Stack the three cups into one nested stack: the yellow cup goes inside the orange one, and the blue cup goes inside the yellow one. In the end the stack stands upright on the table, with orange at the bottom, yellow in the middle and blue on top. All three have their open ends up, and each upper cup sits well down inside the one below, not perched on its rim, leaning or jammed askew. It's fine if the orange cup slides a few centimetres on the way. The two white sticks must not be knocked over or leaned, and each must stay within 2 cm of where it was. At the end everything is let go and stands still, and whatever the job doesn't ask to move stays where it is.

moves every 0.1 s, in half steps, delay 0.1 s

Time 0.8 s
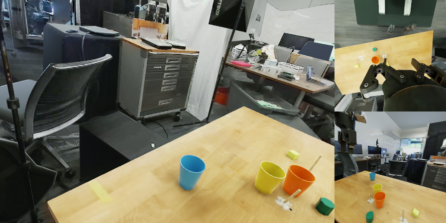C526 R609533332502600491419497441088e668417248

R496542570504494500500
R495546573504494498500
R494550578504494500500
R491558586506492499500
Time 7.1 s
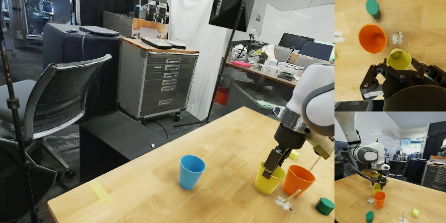C526 R602599371500600499426500433081e635446305

R500502500500500500460
R500502500500500500460
R500502500500500500460
R500502500500500500460
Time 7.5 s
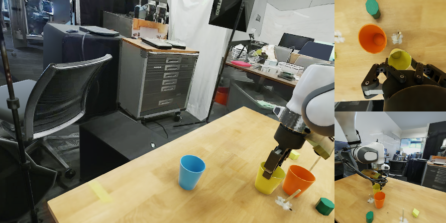C526 R602599371500600499426500433078e635446305

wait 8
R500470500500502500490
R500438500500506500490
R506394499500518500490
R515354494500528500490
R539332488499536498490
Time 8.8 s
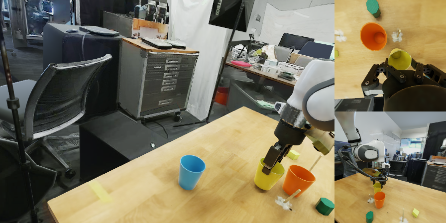C526 R601593374499600501422500437078e637442302

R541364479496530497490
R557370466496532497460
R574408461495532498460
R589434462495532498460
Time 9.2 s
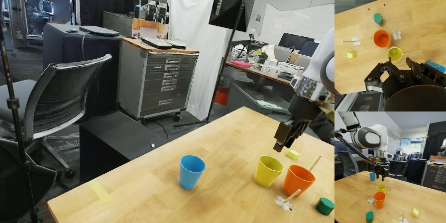C526 R608574376499600502413500450044e642434294

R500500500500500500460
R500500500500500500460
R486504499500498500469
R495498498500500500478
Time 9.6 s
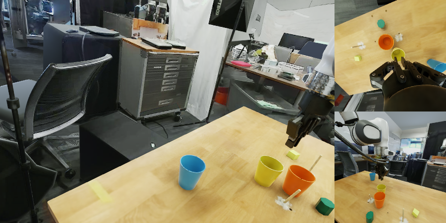C526 R610574376499600502413500451012e644432293

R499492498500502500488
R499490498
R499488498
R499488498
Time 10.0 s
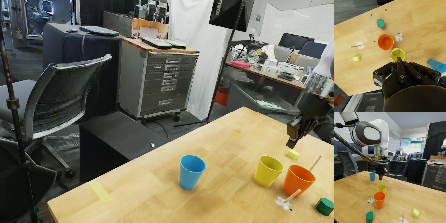C526 R610574376499600502412500452000e644432293

R499490498
R501490497
R502492495
R502492495
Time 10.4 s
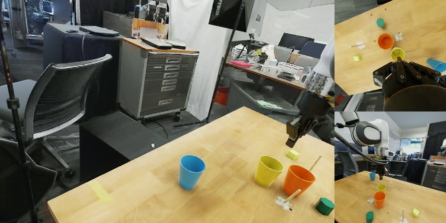C526 R609574377499600502412500452000e644432293

R501494493
R503494492
R503496492
R504498491
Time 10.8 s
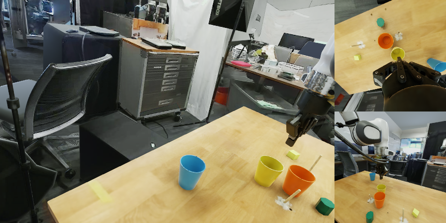C526 R609573377499600502412500452000e644432292

R503500494
R503502494
R502502495
R501502497
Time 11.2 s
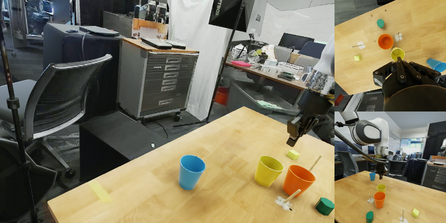C526 R610573376499600502412500452000e644432292

R501500497
hold
hold
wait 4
R490522507500498500540
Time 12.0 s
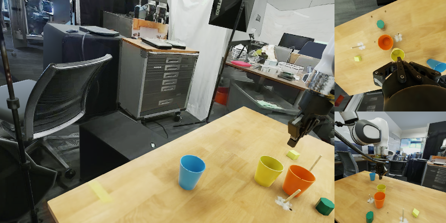C526 R610573376499600502412500452002e644432292

R485538510499498498540
R481546512499498498540
R478554518499498498540
R475554526500498500540
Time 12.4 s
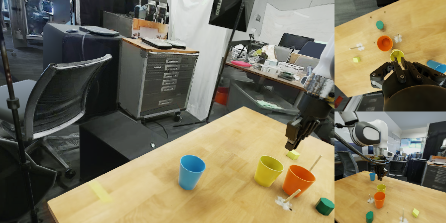C526 R609577374500600500413500452034e642433294

R474550532500498500540
R477546533503498501540
R478540532503498501540
R479538529503498501531
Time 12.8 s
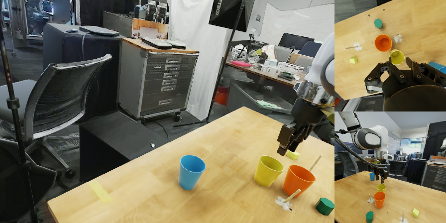C526 R608581375501600499413500451065e640436296

R478536527503500501522
R478534527503500501514
R480532526503500501505
R482526525
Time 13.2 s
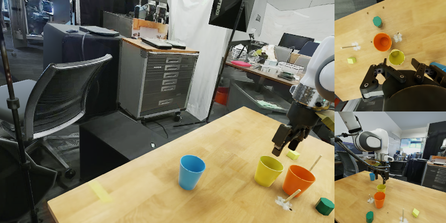C526 R607583376501600499413500451087e639437298

R483522524
R485520524
R487518523
R487518523
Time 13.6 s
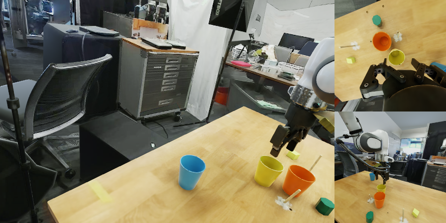C526 R606584377501600499413501451087e638439299

R490516519
R493514513
R497508506
hold
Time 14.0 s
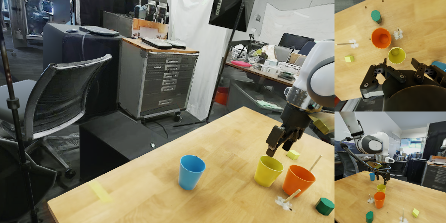C526 R604586379501600500413501451087e637441300

hold
R502494499
R502494499
R504496498
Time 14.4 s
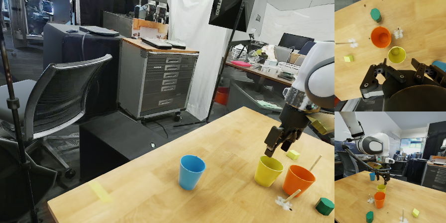C526 R604586379501600500413501451087e637441301

R503496496
R503496496
R501496497
R501496497
R501496497
R501496497
R503496496
R503496496
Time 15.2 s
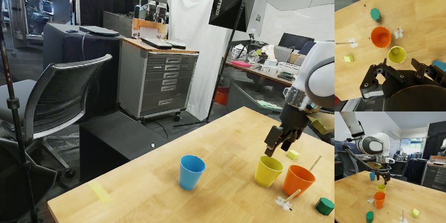C526 R604586379500600501413501451087e637441301

R502498495
R503500494
R503500494
R503500494
R502500495
